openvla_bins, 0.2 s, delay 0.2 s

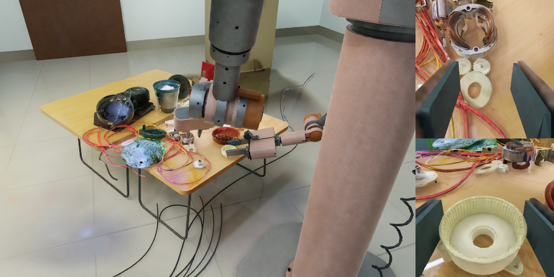R 82 35 1121, -95 16 25, 13 -53 84, 52. L -51 -15 1125, -12 43 89, 97 -13 20, 34. Camera 653, 0 -85 -53

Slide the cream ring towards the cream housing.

128 128 128 128 128 128 153 130 132 131 128 128 128 115
